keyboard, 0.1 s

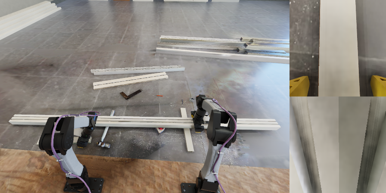R 361 821 504, 2 100 0, -4 0 -100, 92. L -430 849 401, -56 83 -4, -5 2 100, 67. Camera 845, 0 73 69, 100 0 0

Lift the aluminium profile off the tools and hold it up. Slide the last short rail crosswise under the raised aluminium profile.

L> w1
